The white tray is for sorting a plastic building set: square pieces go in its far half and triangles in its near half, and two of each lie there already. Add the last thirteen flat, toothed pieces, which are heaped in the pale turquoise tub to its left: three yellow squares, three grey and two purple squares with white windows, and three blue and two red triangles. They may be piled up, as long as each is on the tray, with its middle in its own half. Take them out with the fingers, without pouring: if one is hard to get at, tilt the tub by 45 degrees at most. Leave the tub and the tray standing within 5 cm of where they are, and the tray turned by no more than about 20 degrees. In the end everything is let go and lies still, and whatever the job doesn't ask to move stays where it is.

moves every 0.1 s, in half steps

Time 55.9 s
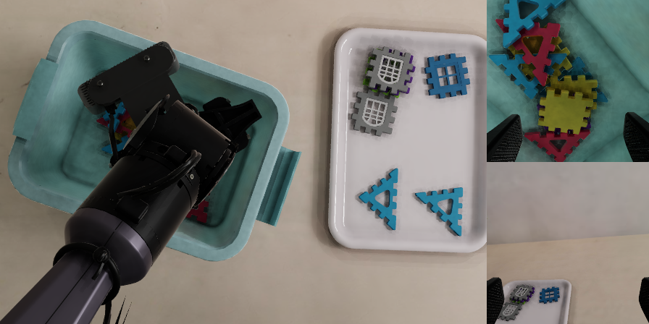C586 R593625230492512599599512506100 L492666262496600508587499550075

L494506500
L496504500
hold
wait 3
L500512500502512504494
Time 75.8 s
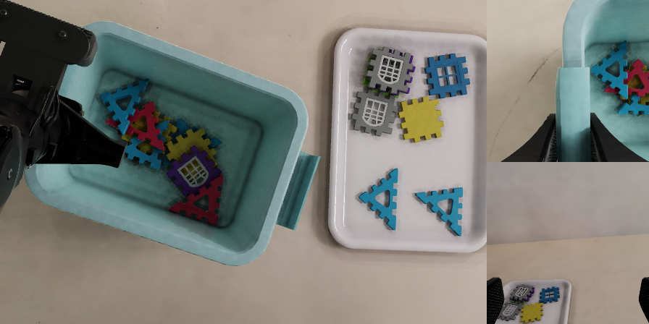C586 R593625230492512599599512506100 L464649270500596528594510467020

L547410478518498551490
L508460492507498524490
L472506503498498498490
L454532512493498484490
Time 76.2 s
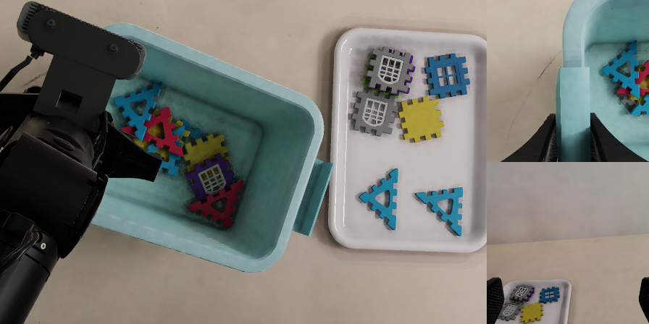C586 R593625230492512599599512506100 L467644268490594531593520468020

L457538514493500480490
L464536512493502482490
L470534511493502482490
L476528509495502486490
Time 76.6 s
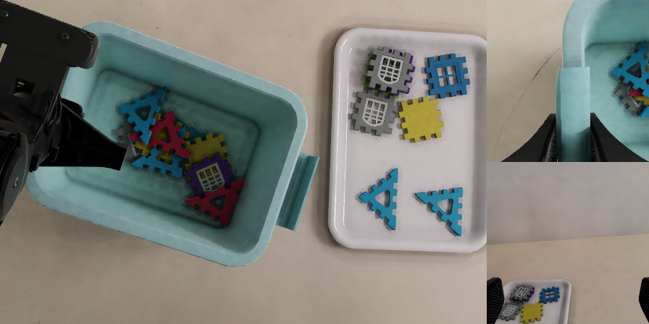C586 R593625230492512599599512506100 L462650270501596528594508468020

L480524507495502488490
L482518507496502492490
L484516507498502494490
L484514505498502494490
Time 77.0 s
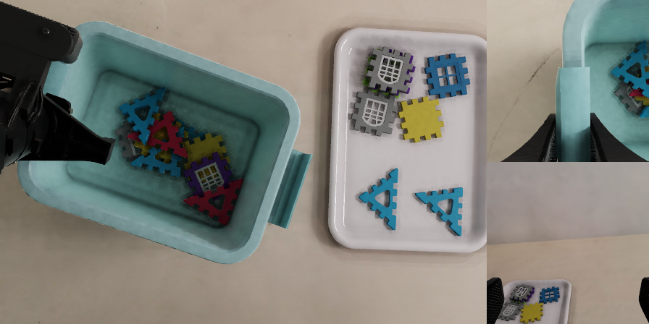C586 R593625230492512599599512506100 L461653271507596526595502467020

L484516505498502494490
L486516505498500494490
L488510503
L490506502
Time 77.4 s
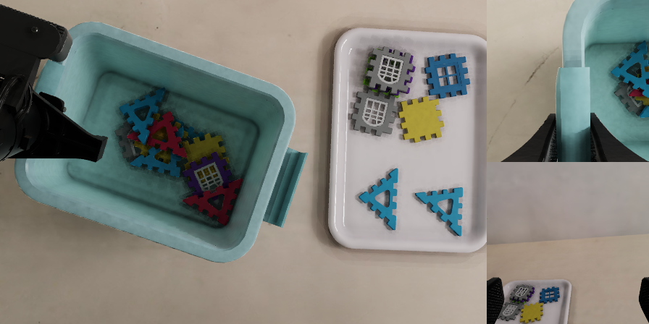C586 R593625230492512599599512506100 L460655271511596524595498467020

L492502502
L492502502
L492500502
L492502502
L494500502
L494500502
L494500502
L496500502
hold
